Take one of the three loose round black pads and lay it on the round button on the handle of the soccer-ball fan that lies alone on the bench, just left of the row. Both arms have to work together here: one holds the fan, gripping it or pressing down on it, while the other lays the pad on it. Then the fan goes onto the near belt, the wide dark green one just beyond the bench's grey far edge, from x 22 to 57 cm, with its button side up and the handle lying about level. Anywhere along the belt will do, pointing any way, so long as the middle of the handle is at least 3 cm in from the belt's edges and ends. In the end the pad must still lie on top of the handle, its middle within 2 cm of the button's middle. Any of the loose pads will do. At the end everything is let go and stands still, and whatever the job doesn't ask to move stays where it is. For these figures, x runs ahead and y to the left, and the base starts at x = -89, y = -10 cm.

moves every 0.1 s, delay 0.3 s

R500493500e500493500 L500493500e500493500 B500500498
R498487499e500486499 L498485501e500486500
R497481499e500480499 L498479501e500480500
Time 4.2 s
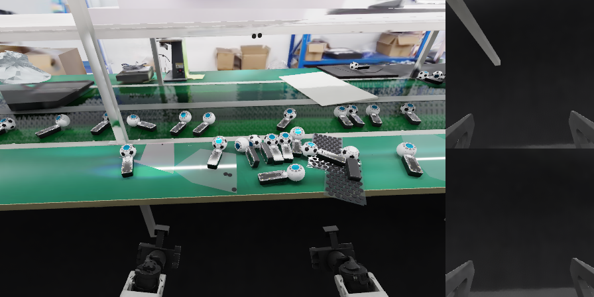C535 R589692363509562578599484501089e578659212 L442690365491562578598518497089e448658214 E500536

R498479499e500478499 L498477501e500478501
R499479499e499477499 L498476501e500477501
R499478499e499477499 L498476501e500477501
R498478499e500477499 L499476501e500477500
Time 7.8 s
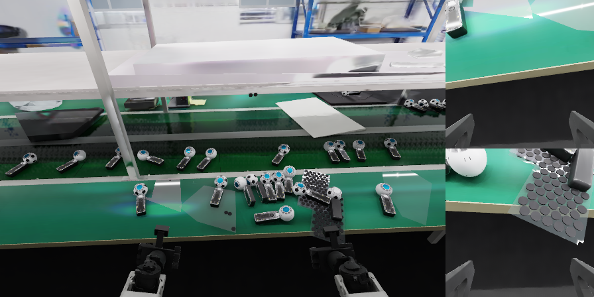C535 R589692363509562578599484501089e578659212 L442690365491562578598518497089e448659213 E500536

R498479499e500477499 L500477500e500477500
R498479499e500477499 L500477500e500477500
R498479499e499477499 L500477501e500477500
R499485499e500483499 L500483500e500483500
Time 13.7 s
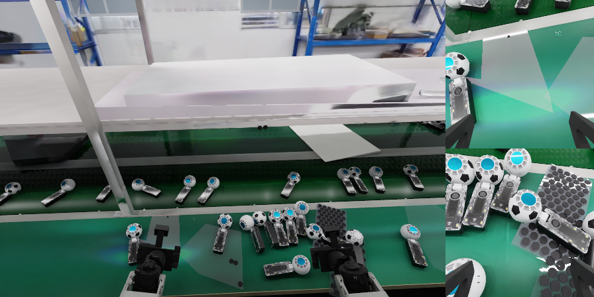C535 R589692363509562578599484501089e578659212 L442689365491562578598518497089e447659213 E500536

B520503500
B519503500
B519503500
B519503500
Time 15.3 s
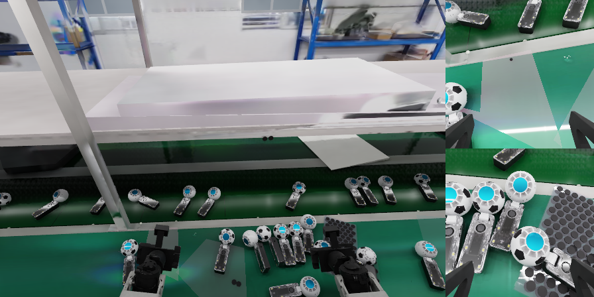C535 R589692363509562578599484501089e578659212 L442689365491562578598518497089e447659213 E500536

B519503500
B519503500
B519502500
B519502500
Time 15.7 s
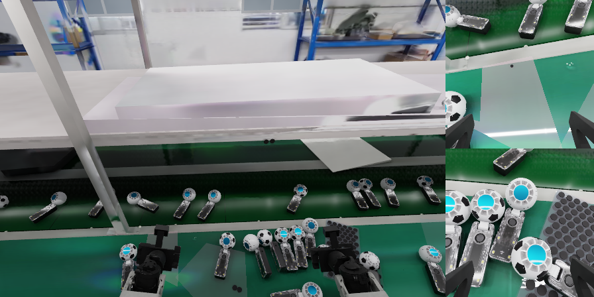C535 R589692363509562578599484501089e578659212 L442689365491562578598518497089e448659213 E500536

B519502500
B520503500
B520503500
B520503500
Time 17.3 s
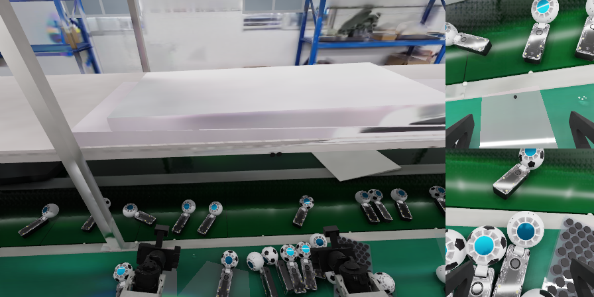C535 R589692363509562578599484501089e578659212 L442689365491562578598518497089e448659213 E500536

B509502500
hold
hold
hold
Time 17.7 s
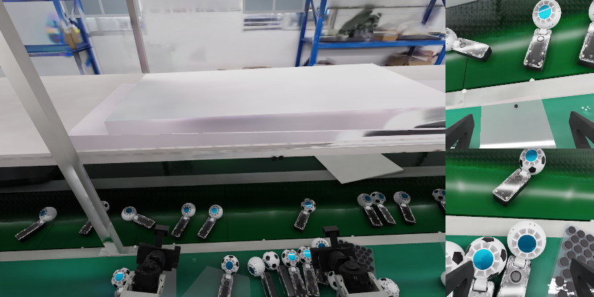C535 R589692363509562578599484501089e578659212 L442689365491562578598518497089e448659213 E500536

E500623
E500623
E500580
E500518
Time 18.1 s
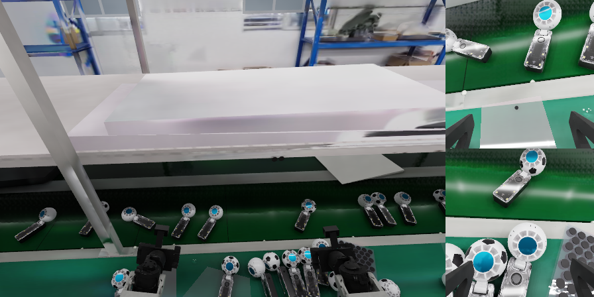C539 R589691363509562578599484501089e578658212 L442688364491562578598518497089e448658213 E500539

hold
hold
R491499493498494499500 L505499489502502499500
R483500485496489498500 L509500479503503497500
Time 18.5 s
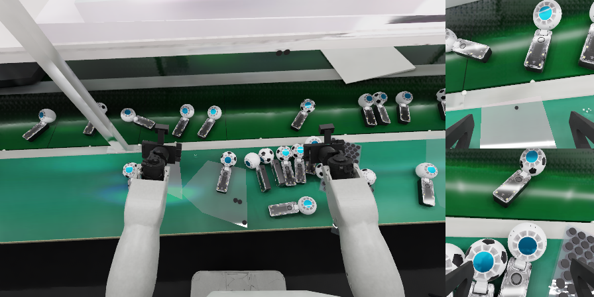C559 R588686361509562578599484501089e579653210 L441684361491562578598518497089e448653209 E500560

R482500480495487496495 L513505467503504496495
R487502479495488495495 L514508462503505495495
R489501483496490496500 L512507465503504496500
R488499484496490497500 L511505466503504496500
R486499483496489497500 L513504465504505496500
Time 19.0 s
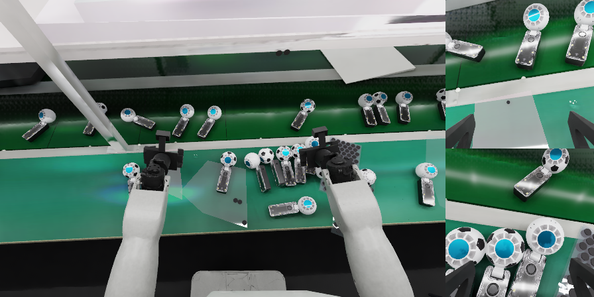C559 R581686356499566575597483516086e586652207 L445683354497558581599515494085e447653201 E500560

R486500484496489497500 L512502468504504496500
R488501483496490496493 L511507464503504496493
R487500483496489496493 L513505464504505496493
R486499484497490497500 L512504466503504496500
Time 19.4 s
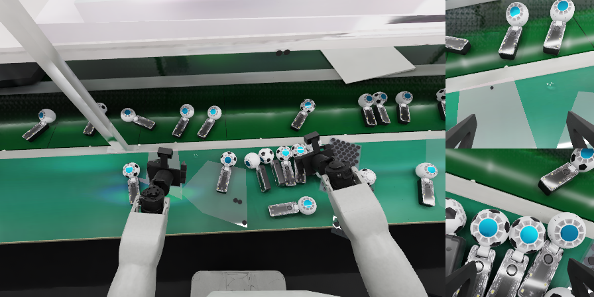C559 R574687350490570571593481532084e595650204 L451684341505553585599509488084e447650187 E500560

R488500484496490497500 L512505465502504496500
R486501482496489497500 L514503465504505496500
R486500484496489497500 L513503467504505496500
R486498484496488496494 L511506468502504496494
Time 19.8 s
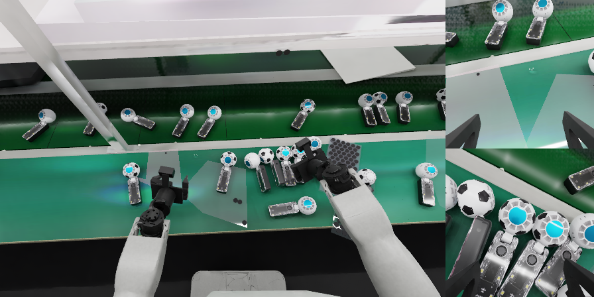C559 R567687344483574565586479546077e603647203 L455686329513548587598505483077e446646173 E500560

R482498480495485495494 L510504471502503497494
R479496480495484495493 L507501482502502498500
R481496482496484495500e522488513 L504501492
R481496483496484496494e518489514
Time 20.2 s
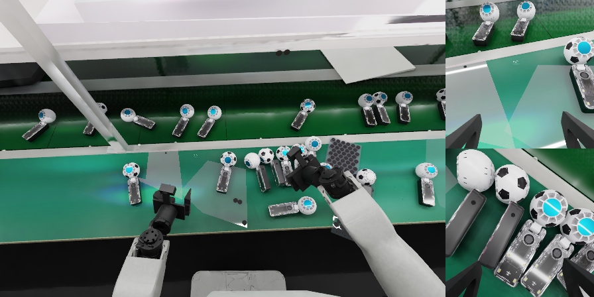C559 R559690335475580555576481562073e612644204 L459687317520542588597501478073e446642163 E500560

R479496482495484496500 L501497501
R478496481495484496495 L501497501
R481495484496485495500 L501497501
R482495484496485495495 L500497501
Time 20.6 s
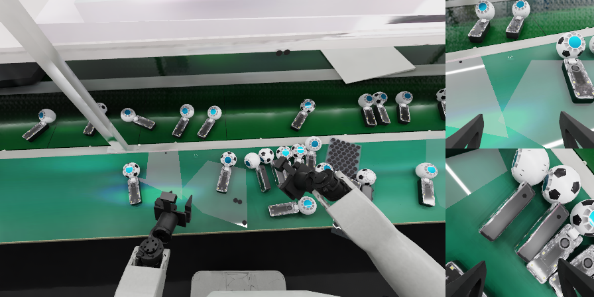C559 R549690325468585541558483580065e620640209 L461689313521542588597500476071e446640159 E500560

R481495485496484496500 L500498500
R479495484496484496494e505493522 L500498500
R480495485497485496500e501495522
R477496483496485497495
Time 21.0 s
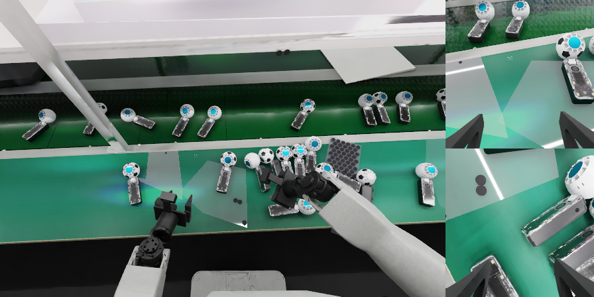C559 R539691315465590526537488592059e626636217 L461688313522541588597500476071e446640159 E500560

R475495482495484497500
R477495485496484496495
R478494487497484496500e491499524
R477495488497484497494e487502522
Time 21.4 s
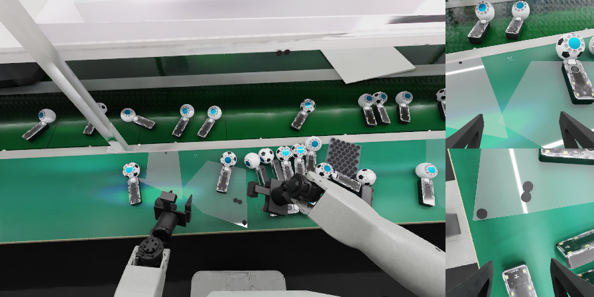C559 R530692305465593510515495599052e627635225 L461688313522541589597500476071e446640159 E500560

R473497484496484498500
R480507486496488493500
R489513498501493489500
R496516506503498488500e480506514
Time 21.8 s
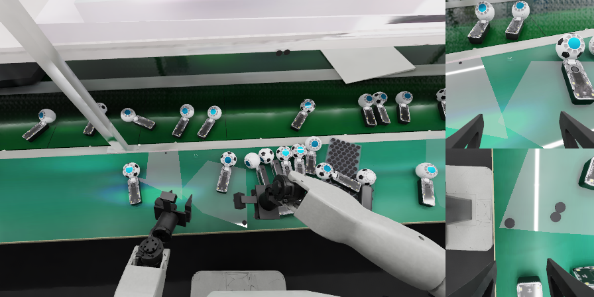C559 R521691297470595496491502600045e624634235 L461688313522541589597500476071e446640159 E500560

R498515506503499489500e480507506
R497514501502500492500
R497513496500500496500
R499509500
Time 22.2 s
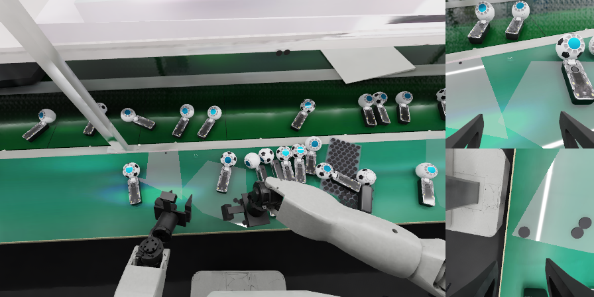C559 R517698295485599494482504598044e618636242 L461688313522541589597500476071e446640159 E500560

R500507503e489509485
R501507502e488510481
R497510493
R495511486497499501500
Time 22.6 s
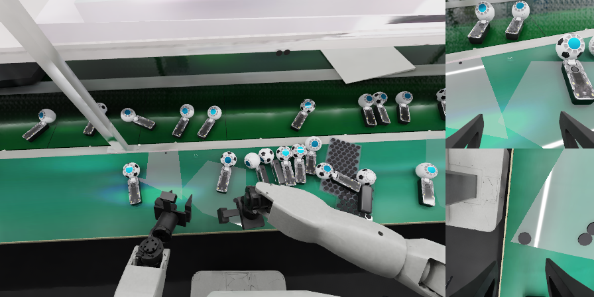C559 R517702295491599495483504598044e614638242 L461688313522541589597500476071e446640159 E500560

R499508496
R500503501e490507486
Re490506488
R496501494
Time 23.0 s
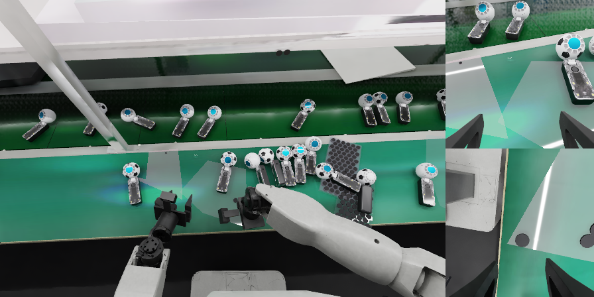C559 R517706294491599494483504598044e611641237 L461688313522541589597500476071e446640159 E500560

R497502491
R500500497
hold
hold
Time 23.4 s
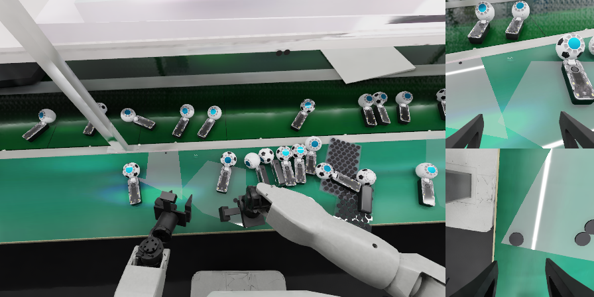C559 R517706295490599495483503599044e609643234 L461688313522541589597500476071e446640159 E500560

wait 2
R499504498
R498508498
R497513497
R497514498e485507485
R498510498e485508484
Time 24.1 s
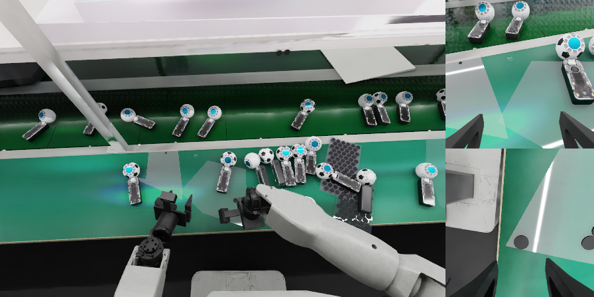C559 R517708294490599494483504598044e608643233 L461688313522541589597500476071e446640159 E500560

R496509495
R495508494
R498505498
R499502500e490503491
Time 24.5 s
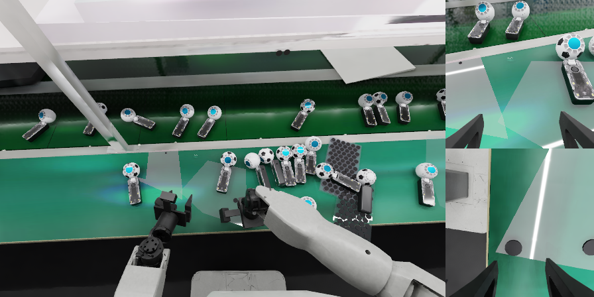C559 R517713296491599496484503599044e605645229 L461688313522541589597500476071e446640159 E500560

R499502500e489504489
R497504497
R496503495
R498502498
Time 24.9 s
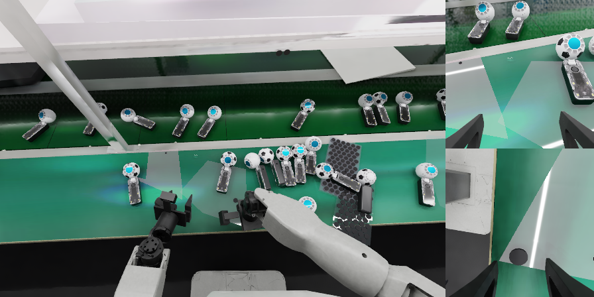C559 R517715296491599495483503599044e603647227 L461688313522541589597500476071e446640159 E500560

R499502500e491502493
R499502500e490503491
R497503497
R497501497
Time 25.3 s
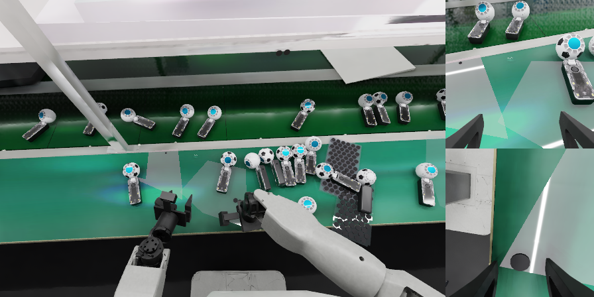C559 R517717295490599495483504598044e601648225 L461688313522541589597500476071e446640159 E500560

R498501497
R499501497
R498501497
R498501497
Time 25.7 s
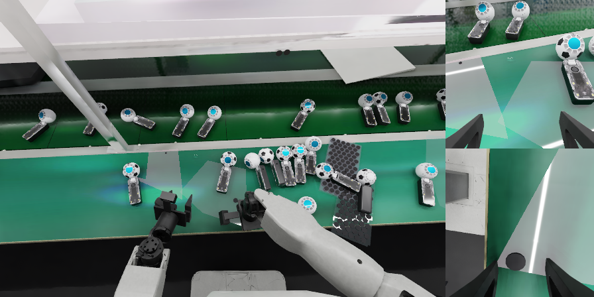C559 R517717295490599495484503599044e599648223 L461688313522541589597500476071e446640159 E500560

R498501497
R499501497
R498501497
R498501497
R498501497
R498501497
R499501497
R499501497
R497502494499499500495
R496502492499499500495
R496502491499500500495
R497502492499500500495
R497502492499500500495e495501493
R497502493499499500495e495501493
R497502493499499500495
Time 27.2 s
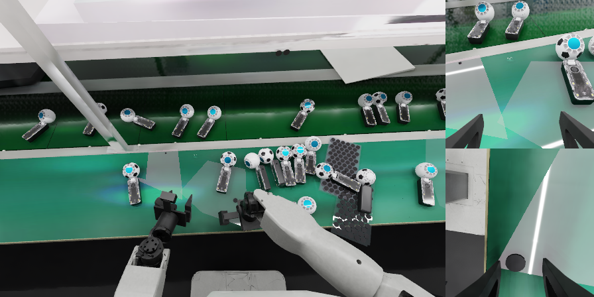C559 R516717295491599496483503599038e598649223 L461688313522541589597500476071e446640159 E500560

R497502494499500500495
R498502495499500500495
R498502495499500500495
R498502496500500500495
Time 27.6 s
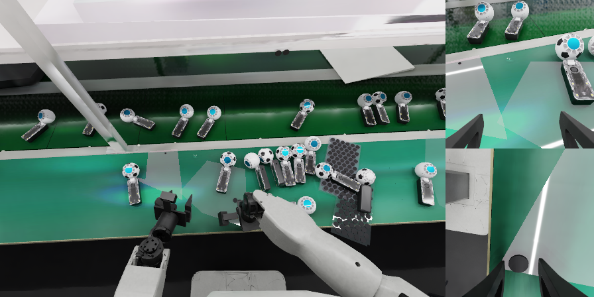C559 R516717295491599495483503599030e597649222 L461688313522541589597500476071e446640159 E500560

R499502496500500500495
R499502497500500500495
R499502498500500500495
R499502498500500500495
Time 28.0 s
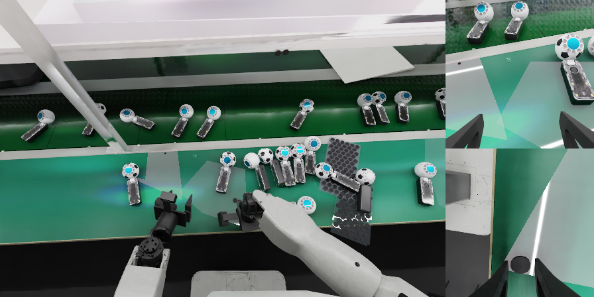C559 R516717294491599494483504599024e597649222 L461688313522541589597500476071e446640159 E500560

R499502499501500500495
R499502499501500500495
R499502500501500500495
R499502500501500500495
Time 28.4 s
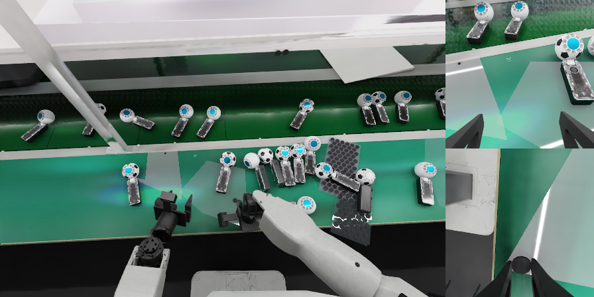C559 R516717294491599493483505598018e597649222 L461688313522541589597500476071e446640159 E500560

R499502500501500500509
R499502500
R499502500
R499502500
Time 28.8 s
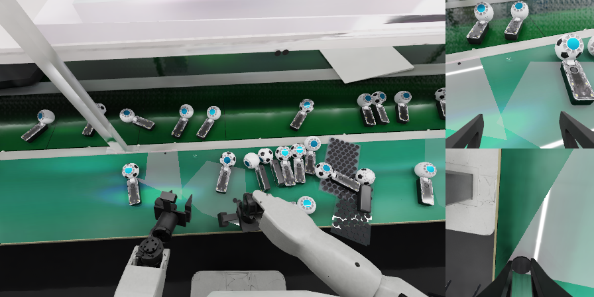C559 R516717293491599493483505598017e597649222 L461688313522541589597500476071e446640159 E500560

R499489500
R499476500
R496468508501502501500
R495464524502505503500
R497473525503504502500
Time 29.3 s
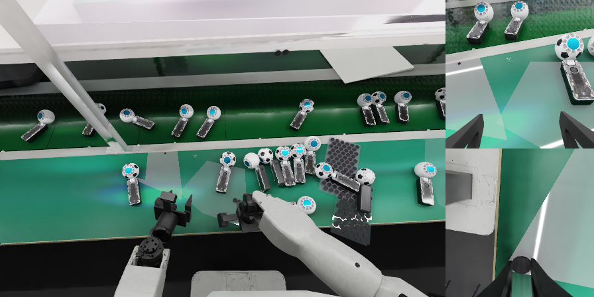C559 R515716292491599493483505598017e597649222 L461688313522541589597500476071e446640159 E500560

R495481533503506502500e485501511 L509504502
R489487536501508503500e476504511 L517509503
R484489537501509504500 L522511504
R485489536501508504500 L525513505
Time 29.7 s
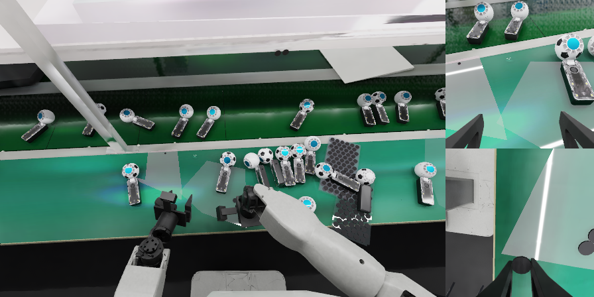C559 R514708297489599494487505599017e597649224 L461688313522541589597500476071e446640160 E500560

R486488538502508504500 L528516506
R488487541502509504500 L532517507
R492488529501506503500 L521510506
R491489528501506503500e476500508 L520510506500499500500
